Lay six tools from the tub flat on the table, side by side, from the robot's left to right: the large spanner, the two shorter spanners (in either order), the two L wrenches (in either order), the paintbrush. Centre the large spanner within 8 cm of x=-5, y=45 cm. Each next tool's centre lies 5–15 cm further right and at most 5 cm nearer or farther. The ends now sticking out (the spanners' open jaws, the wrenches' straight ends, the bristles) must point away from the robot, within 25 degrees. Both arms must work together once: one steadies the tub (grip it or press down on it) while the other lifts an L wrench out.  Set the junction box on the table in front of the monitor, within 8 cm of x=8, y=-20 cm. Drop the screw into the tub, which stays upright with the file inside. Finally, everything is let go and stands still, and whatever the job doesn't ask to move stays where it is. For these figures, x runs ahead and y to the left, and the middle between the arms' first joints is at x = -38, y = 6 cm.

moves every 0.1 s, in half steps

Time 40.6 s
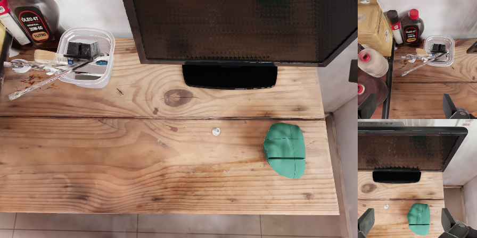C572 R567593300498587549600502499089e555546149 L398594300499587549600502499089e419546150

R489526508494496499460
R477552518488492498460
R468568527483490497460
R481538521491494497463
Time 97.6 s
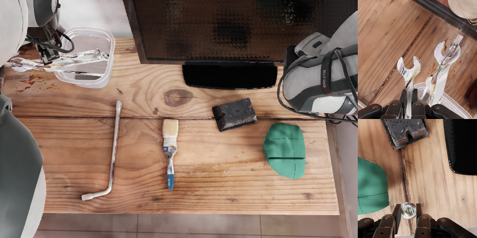C572 R579693326500600500513500599024e568535259 L412665342476596484444500583011e449539253

L494440475
L497480492
L496504503
L501500506
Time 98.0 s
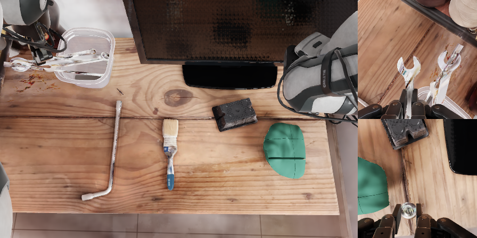C572 R579693326500600500513500599024e568535259 L412661339475596484445500583011e446535249

L501492506
L499492504
L500496500
hold
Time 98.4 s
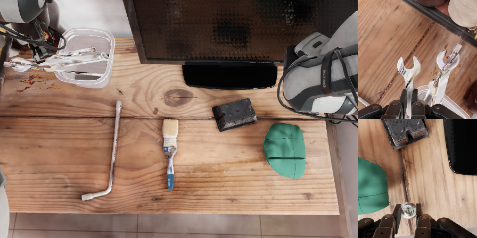C572 R579693326500600500513500599024e568535259 L412660340476596484444500583011e446534249

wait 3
L502508489497516496490
L504518477495532493490
L505526471496538488490
L504526473496538488490
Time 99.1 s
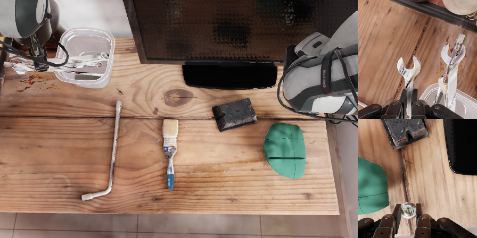C572 R579693326500600500513500599024e568535259 L413664335478596486465506593011e443532247

L506524475496536488490
L506524475496536490490
L506526473496536490490
L506526473496536490490
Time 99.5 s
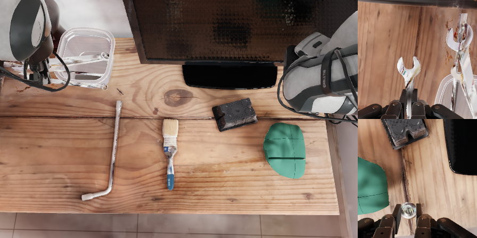C572 R579693326500600500513500599024e568535259 L414669329481597487492511599011e438529245

L506524475496536488490
L506524475496536488490
L504524475496536488490
L504526477496538490490
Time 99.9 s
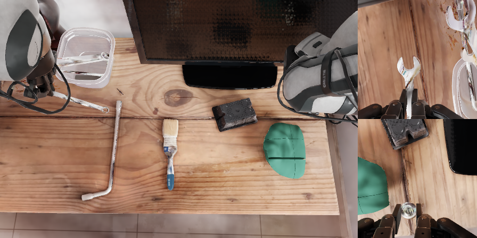C572 R579693326500600500513500599024e568535259 L415674324485598488521515597011e434528245

L506528477496538490490
L507530479494536491490
L507530479494534489490
L507530483496536488490
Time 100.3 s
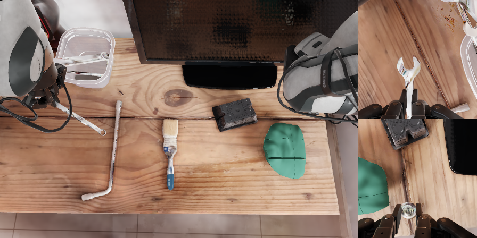C572 R579693326500600500513500599024e568535259 L417679319489599488548516586011e432528246

L507534483496536488490
L507538481496536488490
L506538485496536490490
L506538487496536490490
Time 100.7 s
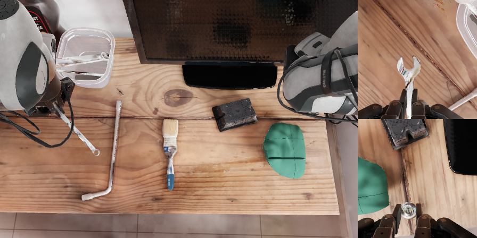C572 R579693326500600500513500599024e568535259 L418685315492599487569515571011e432529249

L508540487496536488490
L506542489496534488490
L504544489496534488490
L506544489494536491490
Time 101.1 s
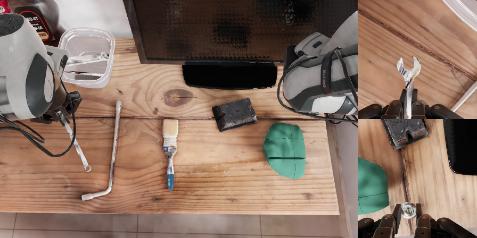C572 R579693326500600500513500599024e568535259 L420695311496599484588511546011e432533256

L507544491494536491490
L507546493496536488490
L507546493496536488490
L505546491496534488490
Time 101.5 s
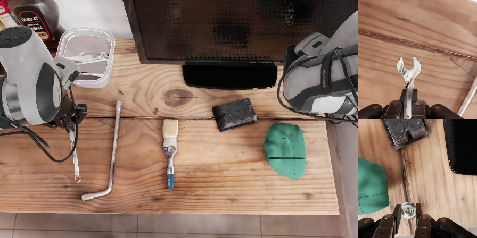C572 R579693326500600500513500599024e568535259 L421702309498598482597506522011e431538262

L509544491494536491490
L507542491496534490490
L503526495497520494490
L500522500
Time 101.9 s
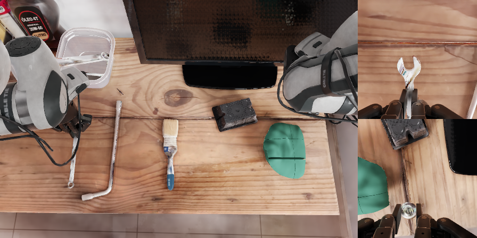C572 R579693326500600500513500599024e568535259 L422710307499598478600501500011e429543268

L501522504
L502528502
L500524502
L500516502
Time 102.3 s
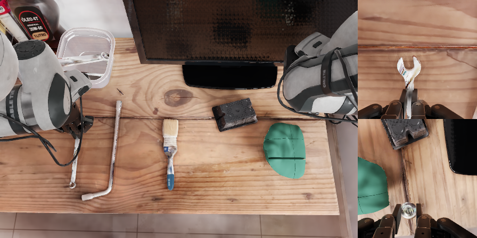C572 R579693326500600500513500599024e568535259 L422715307499598478600501500011e430546271

L500510500
L500514500
L502516500
L502518502
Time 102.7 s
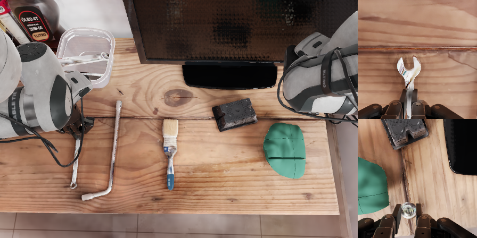C572 R579693326500600500513500599024e568535259 L422717307499598478600501500011e429548273

L500510502
L500504502
L502502500502500498516
L502502500502500498516
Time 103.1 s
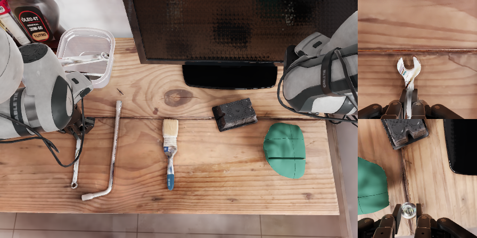C572 R579693326500600500513500599024e568535259 L422718307500598479600500500015e429549273

L500502498500498500516
L500500498500500500507
hold
hold
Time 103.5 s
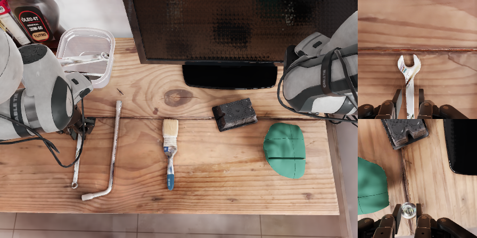C572 R579693326500600500513500599024e568535259 L422718307500598479600500500027e429549273

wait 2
L499456504500498500500
L500410510
L498404514501486504507
L494434515501474508507
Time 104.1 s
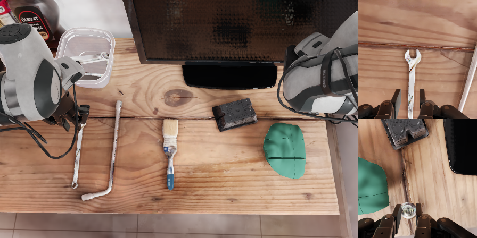C572 R579693326500600500513500599024e568535259 L422702310501598480600501508031e428538263

L489472518502470512500
L492472524502466512500
L494464527504466512500
L492466526504466512500
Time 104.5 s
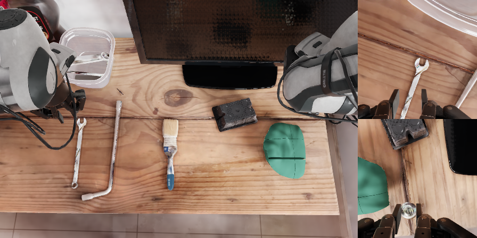C572 R579693326500600500513500599024e568535259 L420696315498598483594508534034e430535259

L492468524504466512500
L492468526502466512500
L490468526502466512500
L492468526504466512500
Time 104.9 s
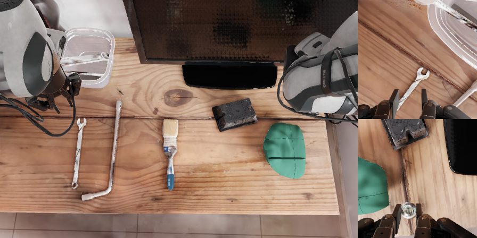C572 R579693326500600500513500599024e568535259 L419689321495599485581513557034e431533256

L492468524504464512500
L492466524504464512500
L492466528502466512500
L492470528502466512500
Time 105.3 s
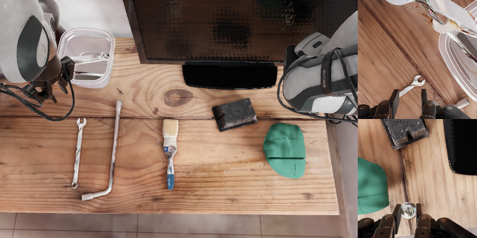C572 R579693326500600500513500599024e568535259 L417683327491599486561516578034e432532254

L492474528504464512500
L493478530504466512500
L495484531504466512500
L496486535502464512500
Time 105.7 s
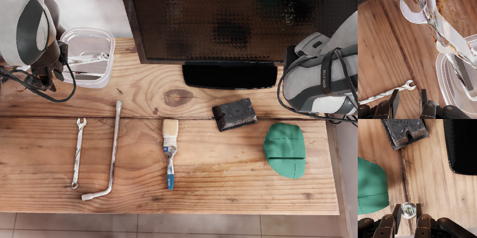C572 R579693326500600500513500599024e568535259 L416678332488598487540517590034e434533254

L496490537502466512500
L498492539502466512500
L503498542504464512500
L503502542504464512500
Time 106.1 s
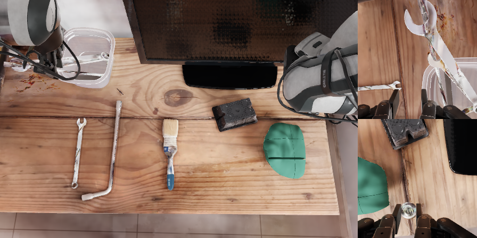C572 R579693326500600500513500599024e568535259 L416677341484598485509516598034e439538258

L501506544504466512500
L501508544504466512500
L506510548504464512500
L506512548502464510500
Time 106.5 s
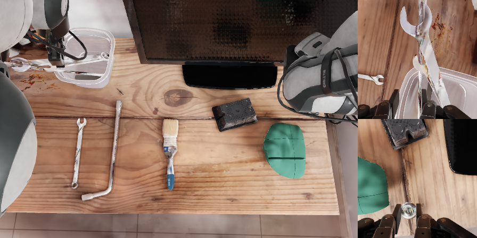C572 R579693326500600500513500599024e568535259 L417679350480597484481512597034e445545264

L505512546502468510500
L502510538501474508500
L503508530503478508500
L503502516501488504500
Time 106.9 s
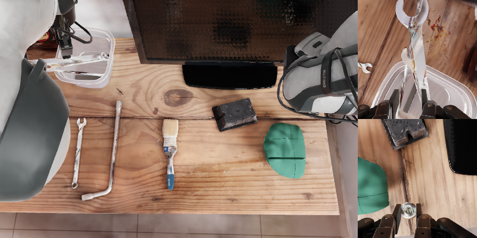C572 R579693326500600500513500599024e568535259 L418681358479596482463509593034e447553269

L500502514501492504500
L500502514501488504500
L501506516501488504500
L503506516501490504500
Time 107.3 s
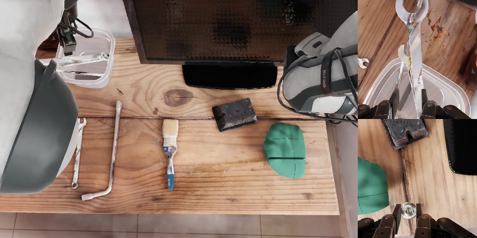C572 R579693326500600500513500599024e568535259 L418682360478596481456507590034e448556271

L501504516501490504500
L500502514501490504500
L500502512500492502500
L501500506
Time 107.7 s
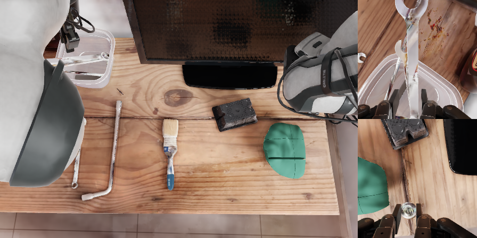C572 R579693326500600500513500599024e568535259 L418683363478596481451506587034e448558272

hold
hold
hold
L493530495
L485558492
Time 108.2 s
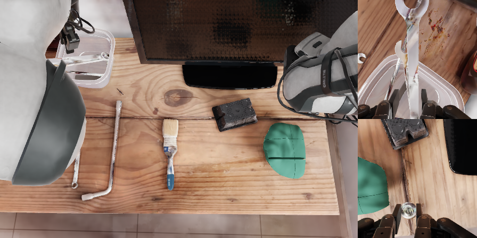C572 R579693326500600500513500599024e568535259 L417686362477595480450506587034e449560273

L487556494
L491538497
L495524495
L495530493
